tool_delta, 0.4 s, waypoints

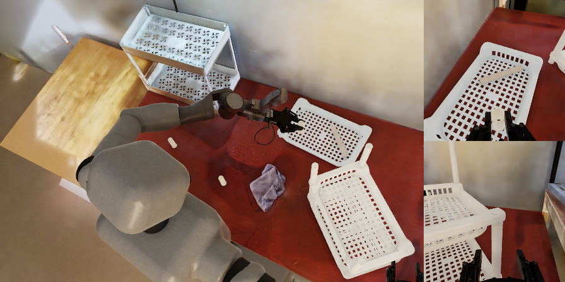R 303 1115 129, 20 9 98, 98 0 -20, 52. L 75 1147 611, 86 49 -13, -14 -3 -99, 19. Camera 1240, -18 88 44, 98 20 0

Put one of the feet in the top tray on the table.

R500500500500500500501 L535459571519500493496
